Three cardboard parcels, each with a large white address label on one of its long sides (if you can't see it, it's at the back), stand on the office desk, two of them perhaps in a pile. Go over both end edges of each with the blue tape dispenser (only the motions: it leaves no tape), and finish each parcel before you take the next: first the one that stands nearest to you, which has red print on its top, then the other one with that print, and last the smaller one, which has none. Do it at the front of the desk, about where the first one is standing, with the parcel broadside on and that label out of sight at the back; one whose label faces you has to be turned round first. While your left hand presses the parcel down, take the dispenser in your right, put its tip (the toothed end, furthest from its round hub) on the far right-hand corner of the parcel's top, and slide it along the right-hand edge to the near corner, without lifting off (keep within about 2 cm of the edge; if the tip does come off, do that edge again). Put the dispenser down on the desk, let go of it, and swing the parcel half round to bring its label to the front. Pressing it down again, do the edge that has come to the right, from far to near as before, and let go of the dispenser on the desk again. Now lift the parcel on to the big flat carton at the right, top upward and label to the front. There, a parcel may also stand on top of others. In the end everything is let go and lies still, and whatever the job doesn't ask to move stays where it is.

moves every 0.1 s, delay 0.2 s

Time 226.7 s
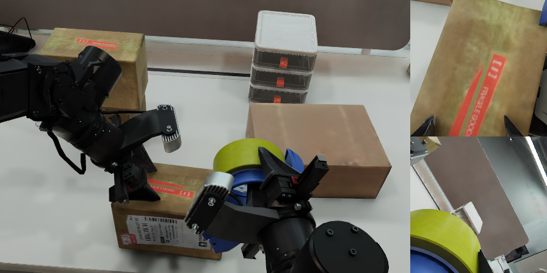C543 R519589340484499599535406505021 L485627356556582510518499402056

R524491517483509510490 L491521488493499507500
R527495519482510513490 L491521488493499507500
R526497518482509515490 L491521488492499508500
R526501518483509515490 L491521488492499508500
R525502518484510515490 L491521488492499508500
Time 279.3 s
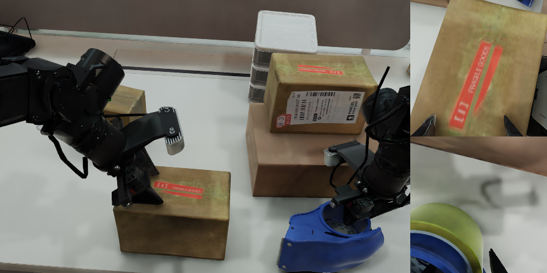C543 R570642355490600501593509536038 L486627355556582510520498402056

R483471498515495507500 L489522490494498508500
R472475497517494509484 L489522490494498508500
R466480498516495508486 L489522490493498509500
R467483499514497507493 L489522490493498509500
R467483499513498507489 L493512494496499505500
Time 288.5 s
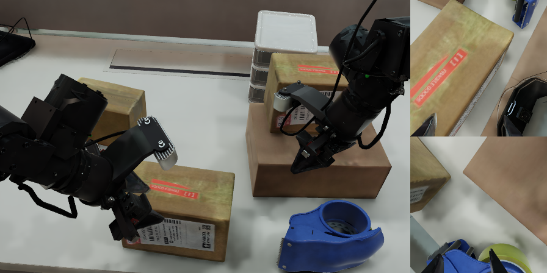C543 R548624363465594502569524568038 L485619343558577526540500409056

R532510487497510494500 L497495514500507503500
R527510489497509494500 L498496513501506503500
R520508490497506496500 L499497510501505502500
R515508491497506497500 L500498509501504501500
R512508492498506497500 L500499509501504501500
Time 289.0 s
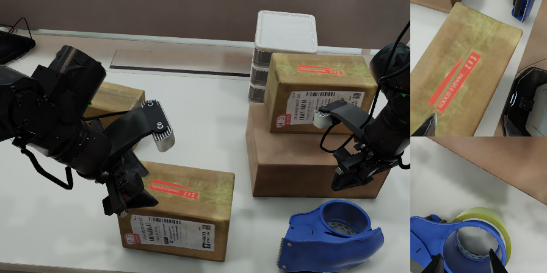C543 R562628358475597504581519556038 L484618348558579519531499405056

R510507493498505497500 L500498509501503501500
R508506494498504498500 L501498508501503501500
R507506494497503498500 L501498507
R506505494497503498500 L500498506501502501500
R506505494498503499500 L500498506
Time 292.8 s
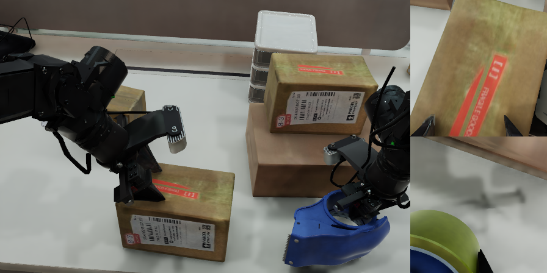C543 R569640357494599514589499546021 L487627356556582509517499401056

R493472512513495496490 L491521488493499507500
R491472514514495496490 L491521489493499507500
R490469516515494494490 L491520488492499508500
R491472515513495496490 L490521488492499508500
R490471516515496496490 L491521488493499507500
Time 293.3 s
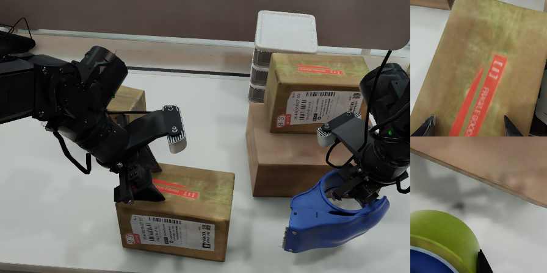C543 R565627361499595532584483552021 L487627356556582509517500401056

R487469516517495495490 L491520488493499507500
R488472515515495496490 L490520488492499508500
R487470517515495496490 L491521488492499508500
R485468517517495494490 L491521488493499507500
R487472515515496496490 L491520488493499507500
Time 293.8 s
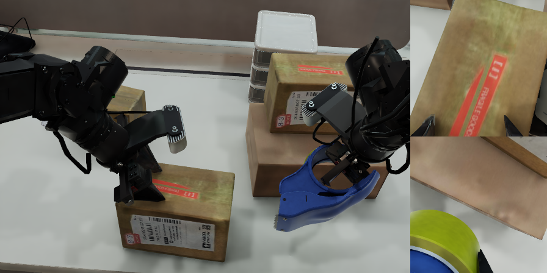C543 R559617366503587549577467555021 L487627356556582509517500401056

R486470515517496496490 L491520488492499508500
R483467517519495495490 L491520488492499508500
R487473514515496497490 L491520489493499507500
R486473514516496497490 L491521488493499507500
R483468514519496495490 L490521488493499507500
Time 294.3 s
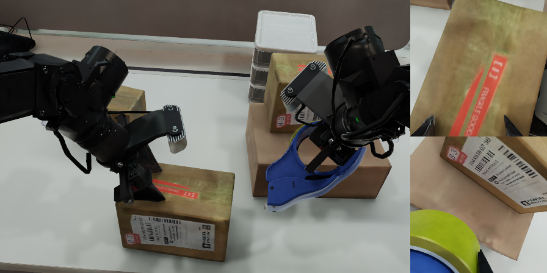C543 R552608371503577564569452554021 L487627356556582509517500401056

R477464515523494494490 L490521488492499508500
R477465514523494494490 L491520488492499508500
R479467512523494494490 L491520488492499508500
R479467510524495495490 L491521488493499507500
R480469507524495496490 L491521488493499507500
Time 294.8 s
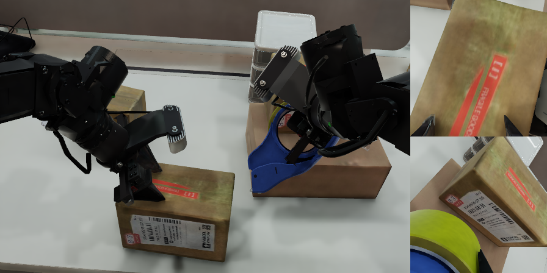C543 R542598375502557582556432546021 L487627356556582509517499401056

R480469505524495496490 L491520488492499508500
R482471502524495496490 L491520488492499508500
R483472500524495496490 L491521488493499508500
R490476500517497499490 L491521489493499507500
R493477498516498500490 L490521488493499507500
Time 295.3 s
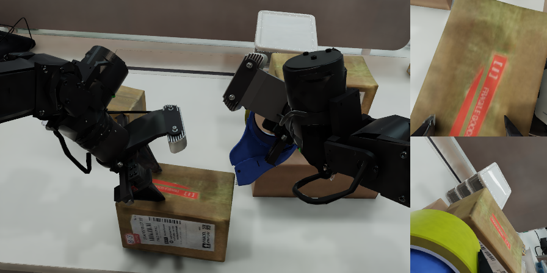C543 R532592376495531595542414530021 L487627356556582509517499401056

R493479496517498499490 L490521488492499508500
R491481495516497499490 L491520488492499508500
R494480495515498500490 L491520488493498508500
R497482495513499501490 L491521488493498508500
R498484494512499502490 L491521488492498508500
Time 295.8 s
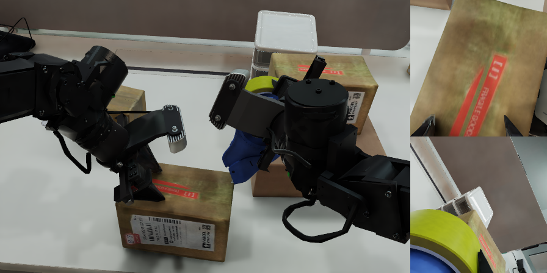C543 R527589373489513598533407516021 L487627356556582509517500401056

R498484494512498502490 L490520488492499507500
R498484493512498502490 L490520488492499507500
R498484495510499502490 L491520488492499507500
R499484497507500503490 L491520488493499508500
R501486499505501504490 L491520488493499508500
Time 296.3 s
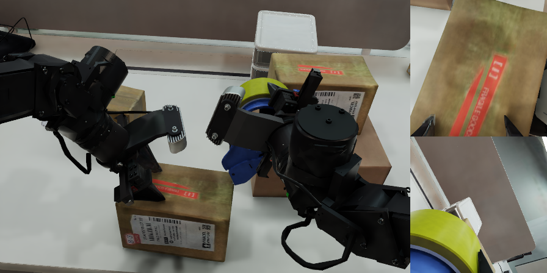C543 R526589371486503599530405508021 L487627356556582509517500401056

R501488500503501504490 L491521489493498508500
R501488500503501504490 L491520489492498507500
R501489500503501504490 L490520488492498508500
R501489500503500503490 L490521488492499508500
R501492500502500503490 L490521488492499507500
R501495500 L491520488493499507500
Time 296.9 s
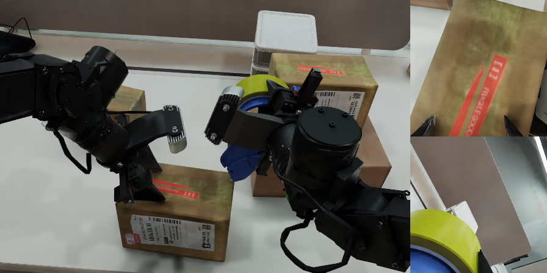C543 R525587371486500599531405505021 L487627356556582509517500401056

R501498500 L491520488493498507500
L490521488492498508500
L490521488492498508500
L491520488492498508500
R500505501 L490520489492498508500
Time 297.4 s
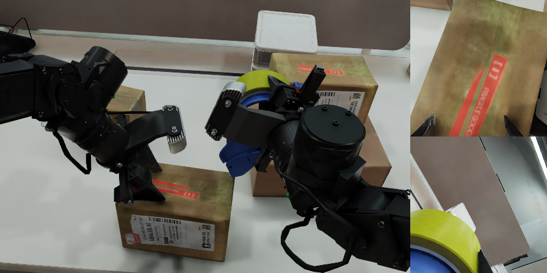C543 R525585370486499599533406504021 L487627356556582509517500401056

R500510502 L490520488492498508500
R500517501 L491521488492499508500
R500522501 L490521488492499508500
R500515500 L490520488493498508500
R499507499 L490520488493499508500
R498506495 L490521489493499508500
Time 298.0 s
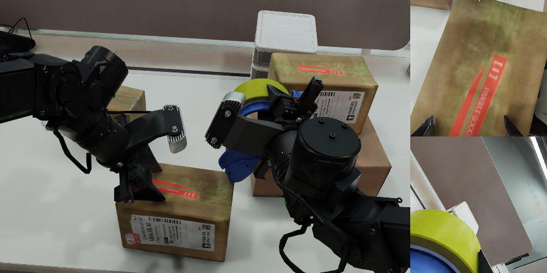C543 R526590371486498599534406503021 L487627356556582509517500401056

R499506491 L490521488492498508500
R497507480 L491520488492498508500
R496508473 L491520488492499508500
R495508467499499497490 L490520488492499508500
R496508464499500496490 L490520488493499507500
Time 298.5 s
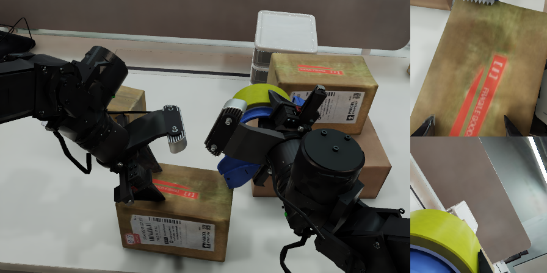C543 R525589362486497599536407502021 L487627356556582509517499401056

R497508476498500496490 L490520488493499507500
R498508478498501496490 L491521488493498507500
R498509475498501496490 L491520488492498508500
R498509475499500496490 L490520489492498508500
R498508480499500496490 L490520488492498508500
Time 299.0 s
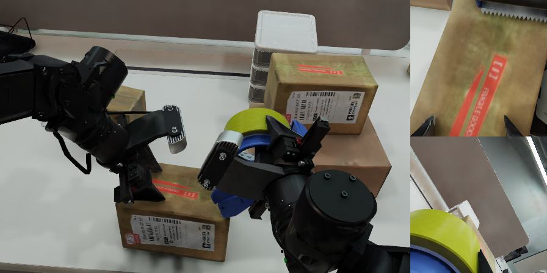C543 R523589349486497599536407502021 L487627356556582509517500401056

R498508484499500496490 L490520488492499507500
R498508487499500495490 L490521488492499508500
R499508489499500495490 L490521488492499508500
R499508490499500495490 L490520488493498508500
R499508494499500496490 L490521488493498508500
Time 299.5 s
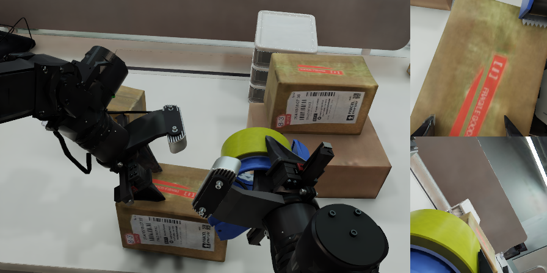C543 R522589342486497599536407502021 L487627356556582509516500401056

R498507494499500496490 L490520489493498508500
R498507493499499495490 L490520488492498508500
R498508492499499495490 L490521488492498508500
R498508493499499495490 L490521488492498508500
R498507496499500496490 L490520488492498508500
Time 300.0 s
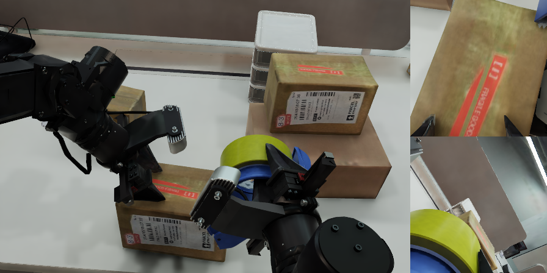C543 R522589339486497599536407502021 L487627356556582509516500401056

R499508498500500495490 L490520488492498508500
R499507499500500495490 L490521488492498508500
R499507500499499496490 L490520488492498508500
R499507500499499496490 L490520488492498508500
R498507500499499496490 L490521488492498508500
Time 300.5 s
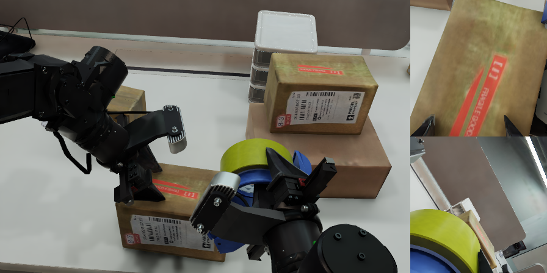C543 R522589339487497599536407502021 L487627356556582509516500401056

R498506500499500496490 L490521488492498508500
R498506500499500496490 L490520488492498508500
R499506500499500496490 L490520488492498508500
R499505500500500497490 L490521488492498508500
R499505500 L490521488492498508500
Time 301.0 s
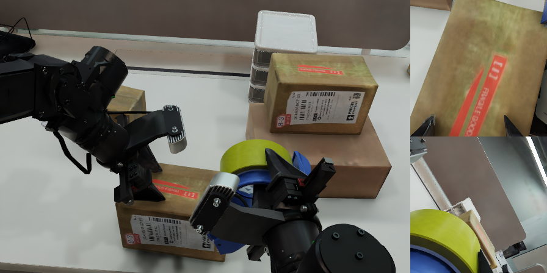C543 R521590339486497599535407502021 L487627356556582509516500401056

R500504500 L490520488492498508500
R500504500 L490520488492498508500
R500504500 L490521488492498508500
R504493502494502500490 L490521488492498508500
R508482504489504502490 L490520488492498508500
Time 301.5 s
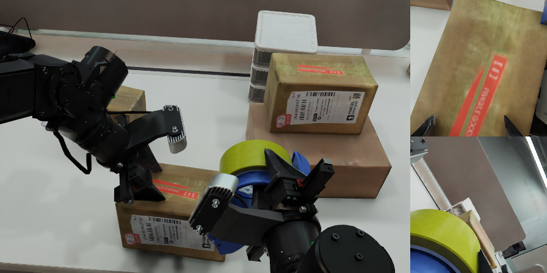C543 R521589339486498599535406503021 L487627356556582509516500401056

R518486511485507505490 L490520488492498508500
R525491516483509510490 L490521488492498508500
R527498518482509512490 L490521488492498508500
R527500518482509513490 L490520488492498508500
R526503517483509514490 L490520488492498508500
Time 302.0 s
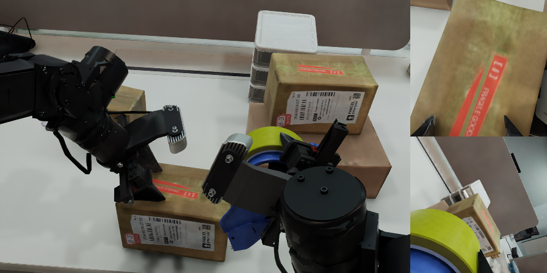C543 R530588345496525597539411524021 L487627356556582509516500401056

R526505517483510514490 L490521488492498508500
R524508517483509513490 L490521488492498508500
R523509517484510513490 L490520488492498508500
R522511517485510513490 L490520488492498508500
R521513516485509513490 L490521488492498508500
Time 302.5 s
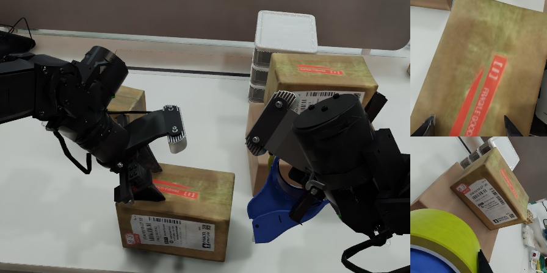C543 R543595352505552585554427541021 L487627356556582509516500401056

R520515515486509512490 L490521488492498508500
R518516515486509512490 L490520488492498508500
R517519514486509511490 L490520488492498508500
R516520513486509511490 L490520488492498508500
R508508510493506508490 L490521488492498508500
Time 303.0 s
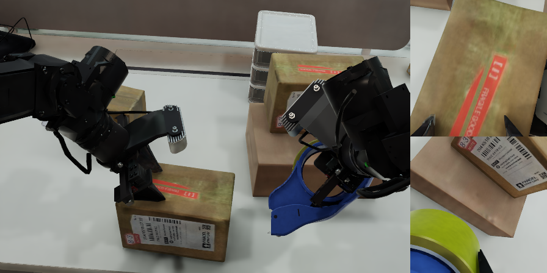C543 R554608357508576564570450551021 L487627356556582509516500401056

R507509509494506508490 L490521488492498508500
R510515511491507510490 L490520488492498508500
R509512509494506507490 L490520488492498508500
R506513507493506507490 L490520488492498508500
R507519508490507508490 L490521488492498508500
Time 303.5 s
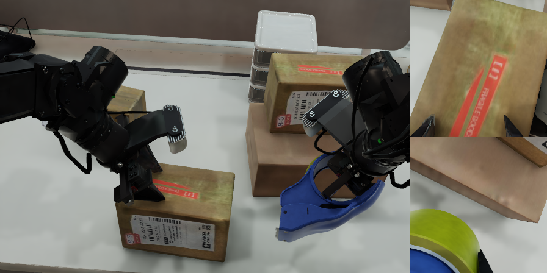C543 R562620359505589545580469551021 L487627356556582509516500401056

R507515507493506506490 L490521488492498508500
R506515505493506506490 L490520488492498508500
R505521505491507508490 L490521488492498508500
R505517505493506507490 L490521488492498508500
R504517503493506507490 L490521488492498508500
